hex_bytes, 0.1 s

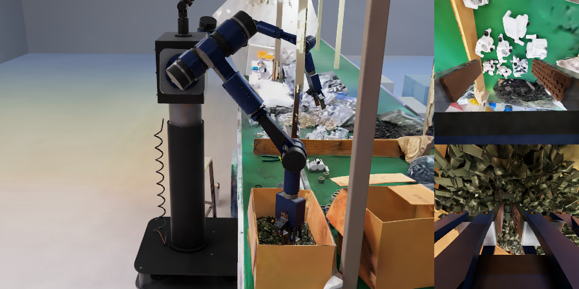R 215 793 1232, 0 100 0, -64 0 77, 14. L 533 644 2322, 32 95 -3, -14 8 99, 74. Base. Camera 860, 0 34 94, 100 0 0

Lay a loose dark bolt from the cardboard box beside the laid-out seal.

7E28117E97F38057E4FFF800800800800800800000800800800
